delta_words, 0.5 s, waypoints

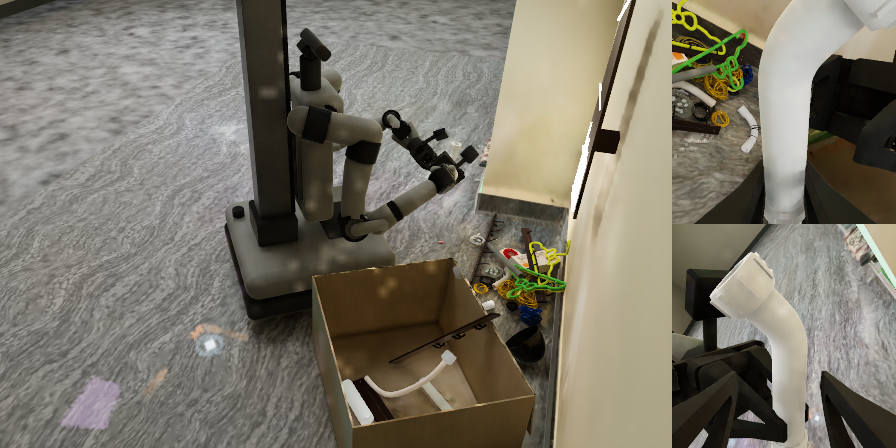R 360 927 1709, 12 18 98, 68 71 -21, 54. L 336 959 1721, 53 32 -79, -43 -70 -57, 22. Base. Camera 1297, 0 56 83, 100 0 0

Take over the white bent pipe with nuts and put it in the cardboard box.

R right 7 down 1 away 16 cw 1 open 1 L left 1 up 1 near 1 close 22 B500500500
